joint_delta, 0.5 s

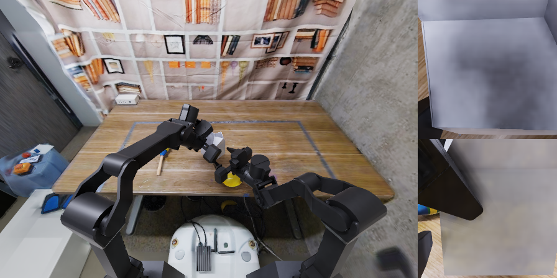R joints 23 109 36 66 -18 -2, 408 -18 124, 75 65 -11, 66 -75 0, 86. L joints -20 106 84 -31 18 21, 433 36 147, 43 -48 -76, -74 -67 2, 70. Camera -3 30 641, 70 1 -72, 0 -100 -1

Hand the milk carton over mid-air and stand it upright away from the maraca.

R507521525495509504500 L500500500500500500485
